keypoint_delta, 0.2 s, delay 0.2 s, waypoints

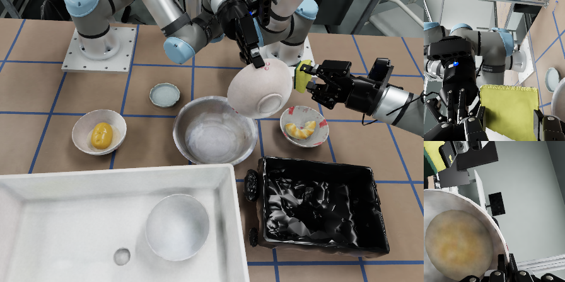R 127 422 440, 32 5 -95, -18 -98 -11, 7. L 253 482 470, -83 17 53, 19 98 -2, 47. Camera 798, 5 86 50, 100 -6 0

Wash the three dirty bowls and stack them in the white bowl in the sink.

R500502500499491499501505500 L506497503496473499510552502
